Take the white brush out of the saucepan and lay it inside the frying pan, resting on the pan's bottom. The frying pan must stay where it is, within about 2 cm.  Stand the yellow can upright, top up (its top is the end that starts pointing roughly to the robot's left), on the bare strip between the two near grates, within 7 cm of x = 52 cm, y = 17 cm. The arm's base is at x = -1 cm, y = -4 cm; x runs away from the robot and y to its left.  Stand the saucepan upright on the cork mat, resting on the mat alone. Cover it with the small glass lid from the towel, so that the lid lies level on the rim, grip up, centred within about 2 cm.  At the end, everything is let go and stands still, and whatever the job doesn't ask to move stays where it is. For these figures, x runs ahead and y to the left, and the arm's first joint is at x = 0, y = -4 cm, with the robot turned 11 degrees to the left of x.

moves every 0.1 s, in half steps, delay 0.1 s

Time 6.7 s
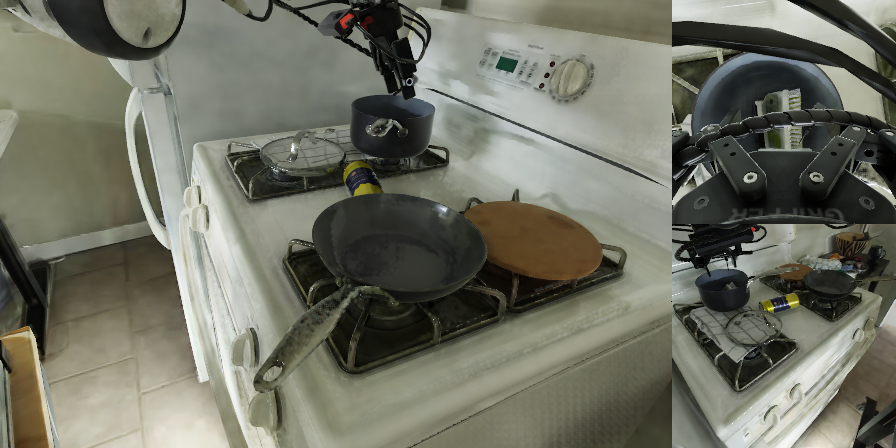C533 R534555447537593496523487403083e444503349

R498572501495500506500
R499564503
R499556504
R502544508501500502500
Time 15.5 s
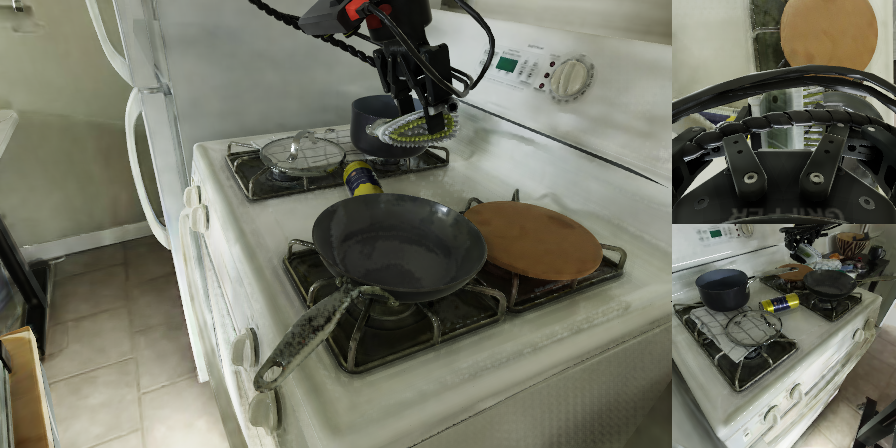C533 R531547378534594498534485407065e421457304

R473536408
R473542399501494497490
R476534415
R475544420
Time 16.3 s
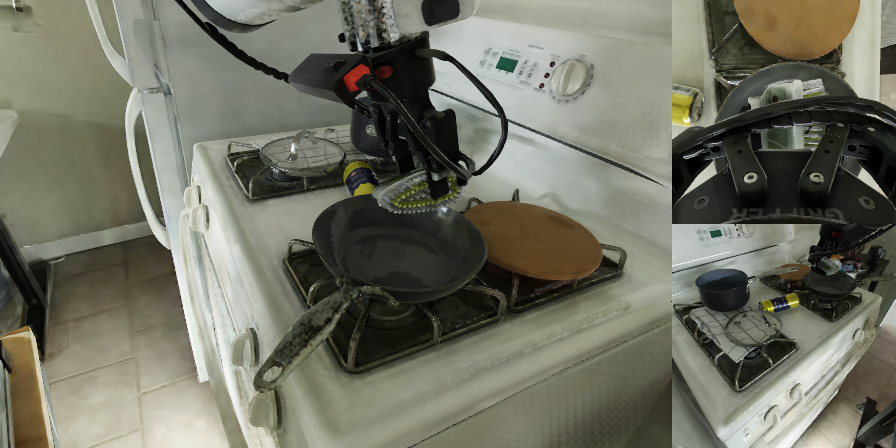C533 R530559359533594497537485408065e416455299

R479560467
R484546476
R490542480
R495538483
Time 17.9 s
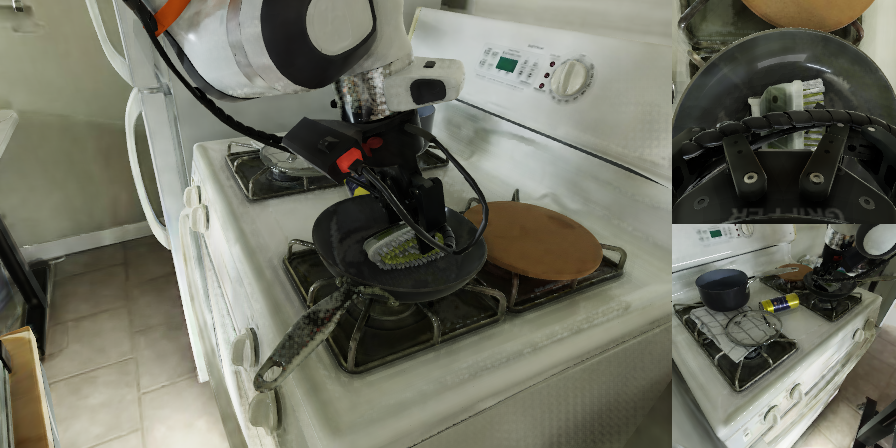C533 R528575356532595499539486409065e421457300

R493506485
R492502488
R493496492
R494496494
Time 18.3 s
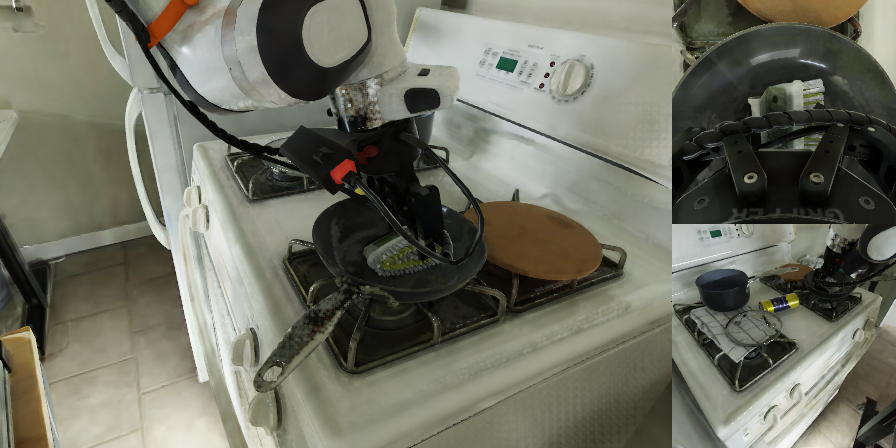C533 R528576354534594499538485408065e421457300

R494496495
R497496497
hold
hold
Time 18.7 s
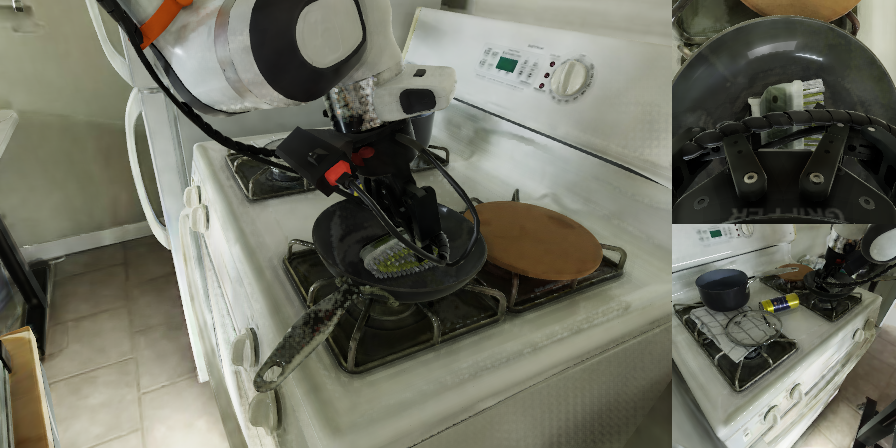C533 R527576354534594499537485408065e420456299

hold
hold
R501500502499498503519
R501500502499498503519
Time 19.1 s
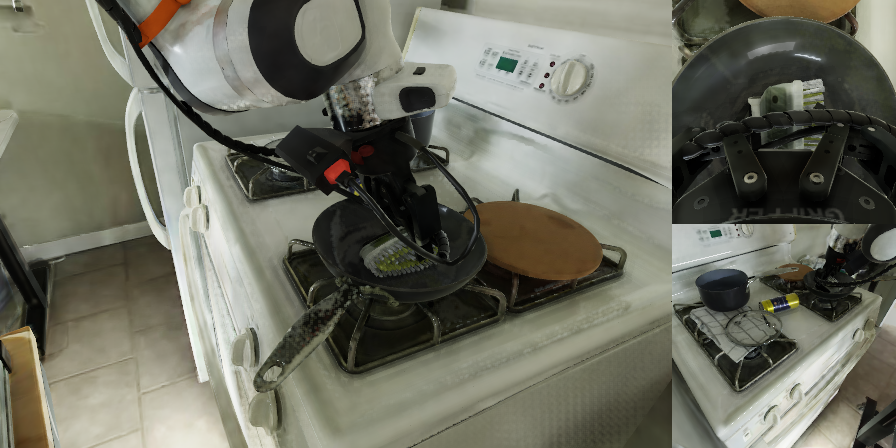C533 R527575353535594499537485408065e420456299

R501500502499498503519
R501500502499498503514
R501500502499498503505
hold
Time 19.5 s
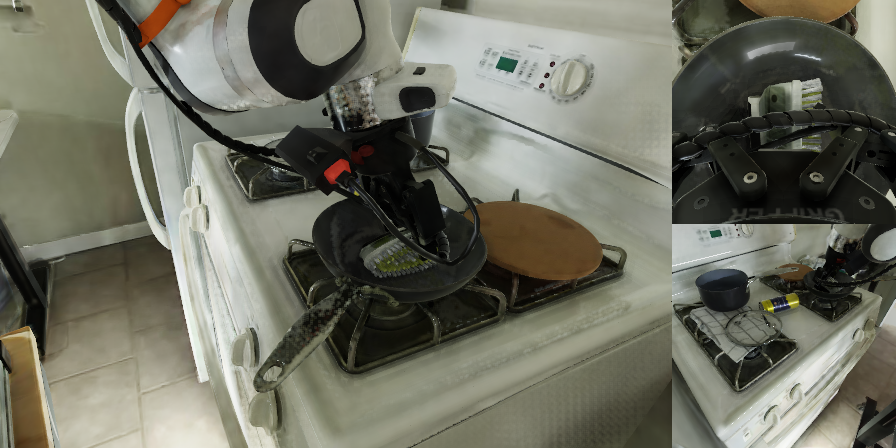C533 R527575353535594499537485408085e420456299

hold
hold
hold
hold
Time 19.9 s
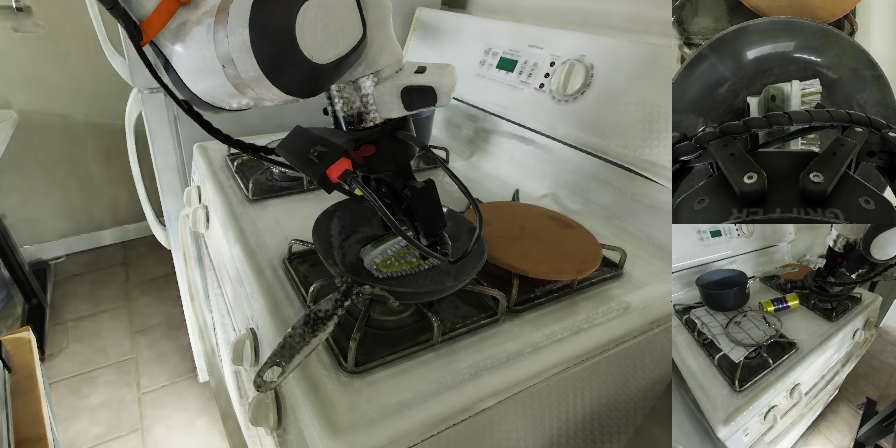C533 R527575353534594498538485409085e420456299

R501502504
R499504504
R499504504
R499504504
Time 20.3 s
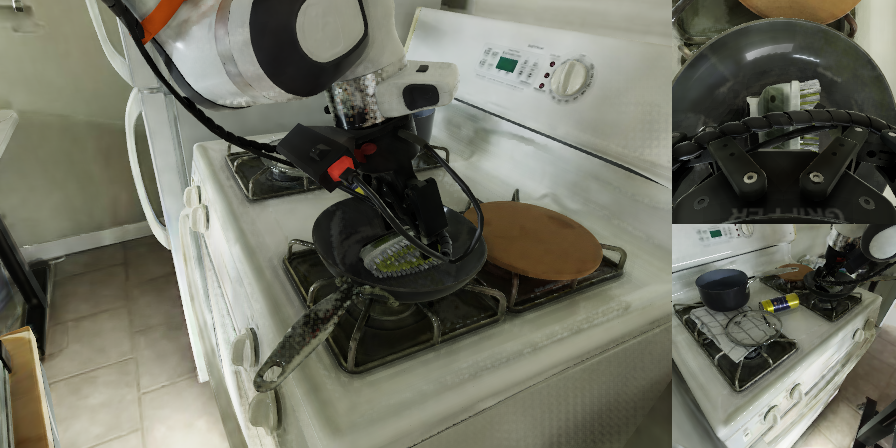C533 R527575353534594499538485409085e420456299

R501504502
R501504502
R501504502
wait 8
R500454500
R500406500
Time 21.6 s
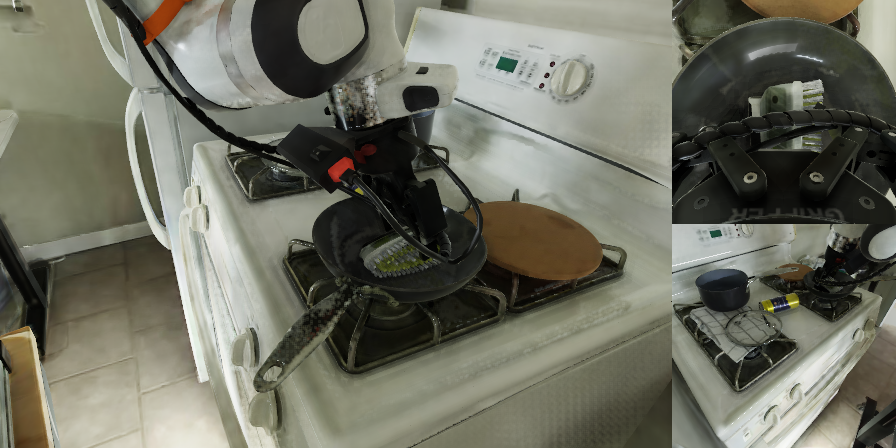C533 R527575354534594499538485409085e420456299

R502368512
R499342523500498500500
R499356559501494504500
R502382587502490508500
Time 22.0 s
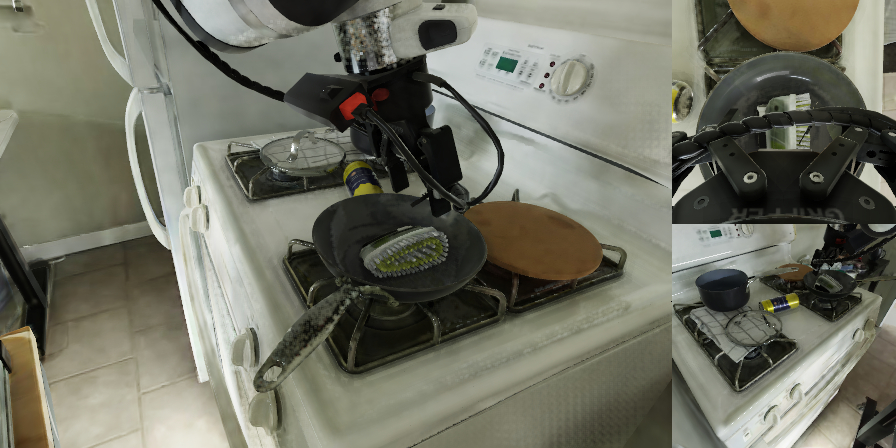C533 R529559357533594499538486409085e416455298

R509418598503490510500
R518448597501490510500
R524466591501490510500
R527484565500494508500
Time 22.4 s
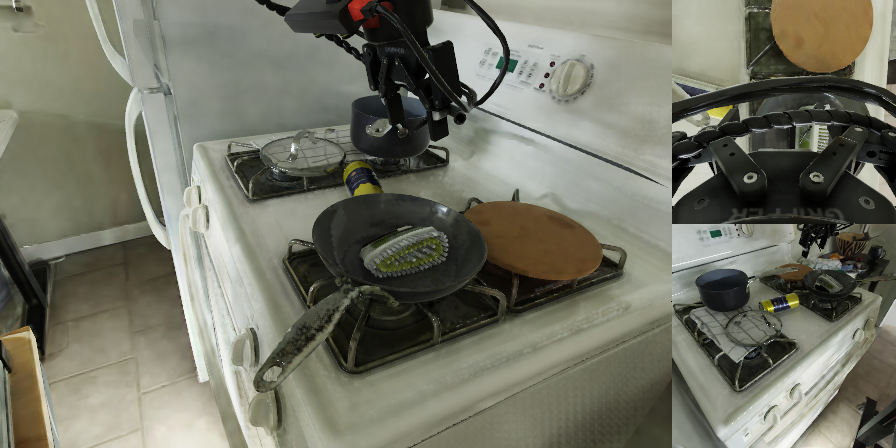C533 R528544372530595503543490410085e415455300

R529488566500494508500
R528488571500494508500
R528484583501492510500
R523486566500494508500
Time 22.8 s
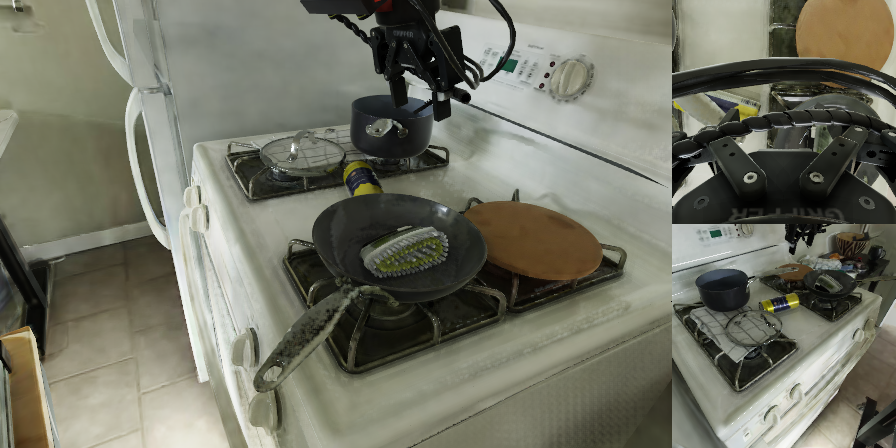C533 R530542382526596505546492412085e422458305

R526490569500494508500
R528496575500494508500
R529496587502492508500
R526498569502494506500
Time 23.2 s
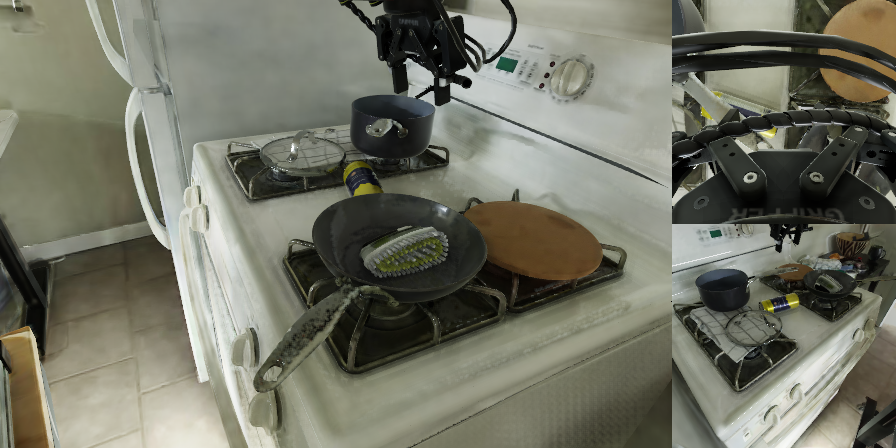C533 R532541394522597507550495413085e428461310

R526502571502494506500
R529502575500494506500
R531500587500494508500
R528500569502496506500
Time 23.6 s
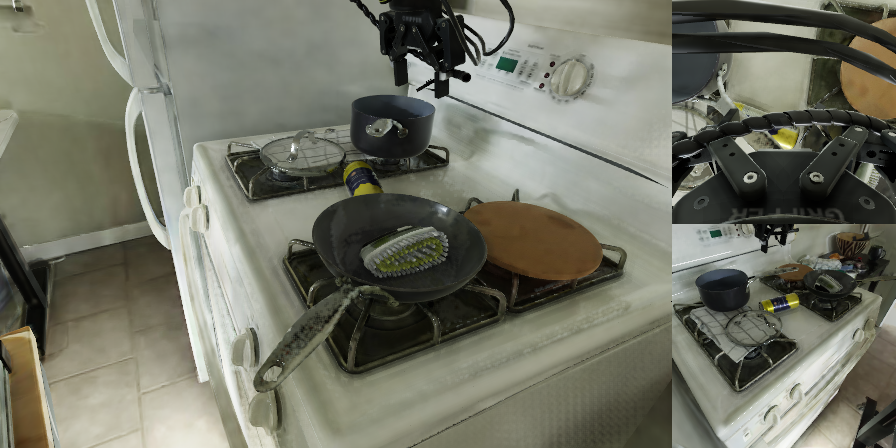C533 R534541405519598509553497415085e435467316

R529508575502496506500
R532514576502496506500
R532514582502496506500
R530512568501496504500
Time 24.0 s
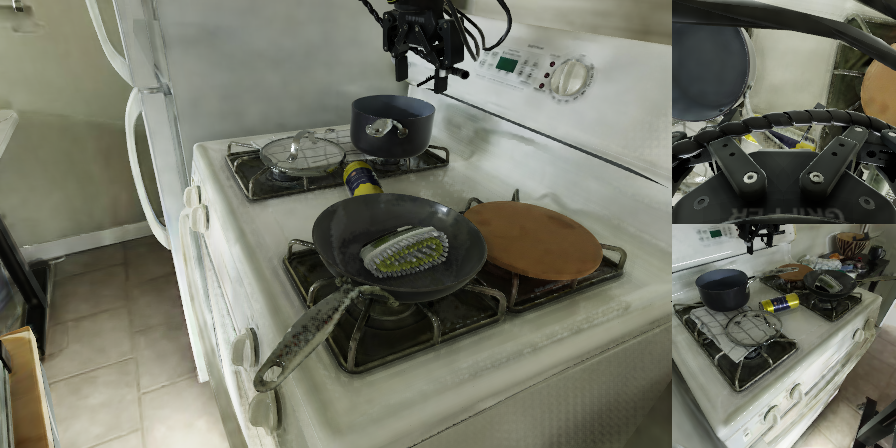C533 R536543416515598510555500416085e441474323

R529520560
R527522546
R526522538
R524520530
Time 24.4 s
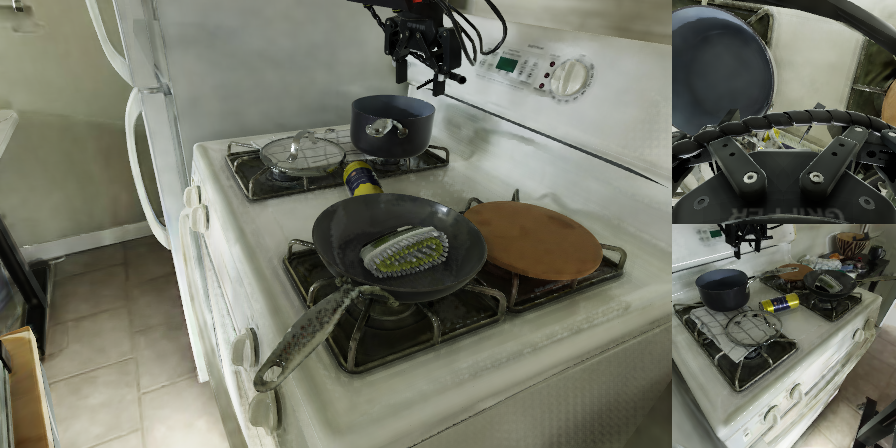C533 R537546425513599511557502418085e447482330

R522516523
R522512516
R521508512
R519506509
